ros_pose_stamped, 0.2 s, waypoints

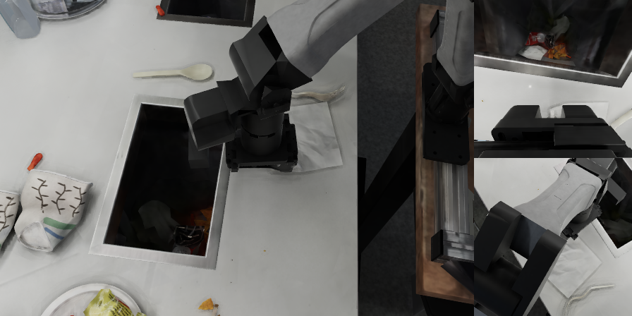R 252 160 15, -3 -2 -100, 22 -98 1, 7. Camera 273 495 650, 8 -46 -88, -98 -18 0
pose: {position: {x: 0.2524, y: 0.1602, z: 0.0152}, orientation: {x: 0.994, y: 0.109, z: -0.015, w: 0.006}}
gripper: {position: 0.0069}

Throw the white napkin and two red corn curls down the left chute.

pose: {position: {x: 0.2686, y: 0.1634, z: 0.0494}, orientation: {x: 0.995, y: 0.097, z: 0.029, w: -0.017}}
gripper: {position: 0.0000}
